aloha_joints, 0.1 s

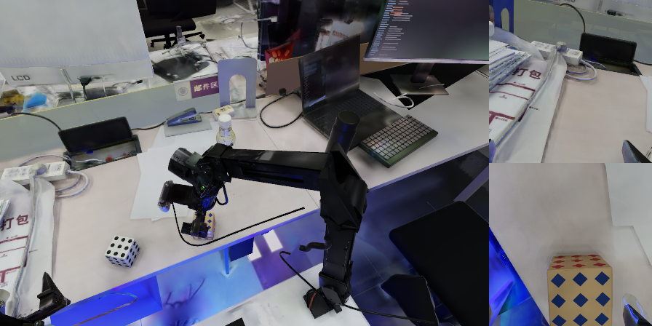R joints 40 100 79 -52 -5 -22, 290 -56 102, 14 25 -96, 87 -49 0, 87. L joints 6 2 3 -7 4 -8, 242 314 157, 99 3 -13, 5 -99 15, 88. Camera -109 -6 750, 60 -28 -75, -41 -91 1
[0.108, 0.037, 0.061, -0.128, 0.068, -0.131, 1.00, 0.690, 1.749, 1.372, -0.910, -0.094, -0.387, 0.99]

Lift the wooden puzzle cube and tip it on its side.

[0.108, 0.037, 0.061, -0.128, 0.068, -0.131, 1.00, 0.671, 1.756, 1.377, -0.961, -0.098, -0.424, 1.00]
